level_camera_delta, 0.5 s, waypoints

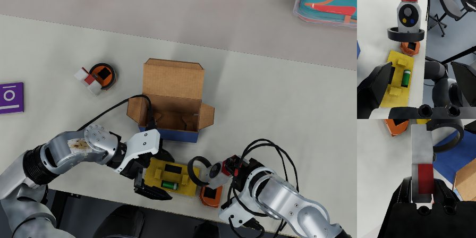R 109 778 103, -27 86 43, -78 -46 43, 26. L -20 799 84, 81 50 -30, -5 -45 -89, 80. Camera 899, 0 97 25, 100 0 0

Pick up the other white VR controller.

R483504487498479483488 L506503498500500500501
